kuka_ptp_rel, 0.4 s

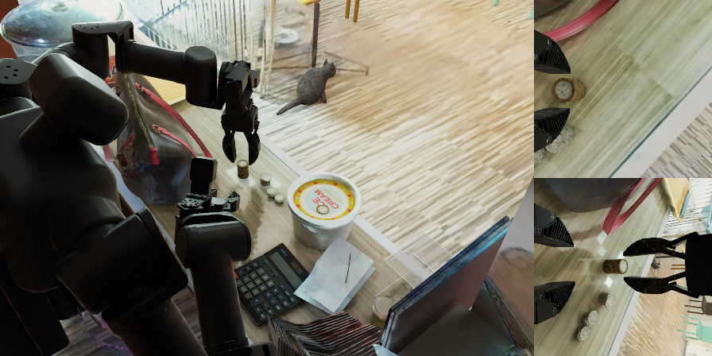R joints -14 -30 48 -141 -54 55 -43, 355 76 68, 67 55 -50, 64 -77 0, 39. L joints -83 46 -87 -98 170 -3 86, 477 170 64, 0 0 -100, 65 -76 1, 38. Camera -88 -688 936, 44 59 -68, 79 -61 -1

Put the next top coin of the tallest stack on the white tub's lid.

R: GRIP(40.4)
L: PTP_REL {A1 -1.31, A2 0.10, A3 -1.90, A4 -0.11, A5 0.84, A6 -0.17, A7 -1.00}
L: GRIP(38.7)
